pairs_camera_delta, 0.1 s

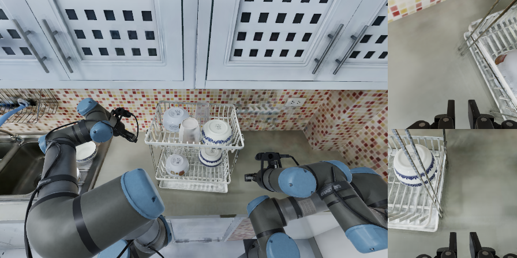R 260 205 750, -3 20 98, 100 0 3, 18. L -324 58 934, 34 47 82, 85 22 -48, 18. Camera 979, 2 -68 -73

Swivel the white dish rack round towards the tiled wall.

R: position x=-36 y=+37 z=+15 rotation rx=+0.9 ry=+0.1 rz=+0.1 grip=-13 | L: position x=+21 y=-14 z=+54 rotation rx=-3.0 ry=+7.7 rz=+4.1 grip=-14
